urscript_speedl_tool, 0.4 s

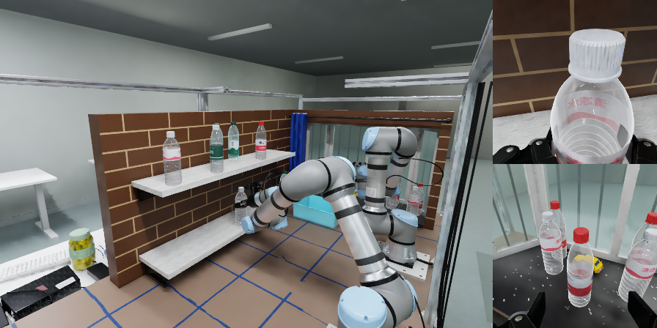R 764 510 1739, 21 42 88, 97 0 -23, 87. L -33 536 1337, -58 42 69, 77 1 64, 65. Camera 774, 0 22 97, 100 0 0

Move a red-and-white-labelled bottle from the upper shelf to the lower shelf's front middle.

speedl(in_tool([0.000, 0.000, 0.000, 0.00, 0.00, 0.00]), a=5) # right
rq_move(1) # right
speedl(in_tool([0.000, -0.002, -0.003, 0.00, 0.00, 0.00]), a=5) # left
rq_move(181) # left
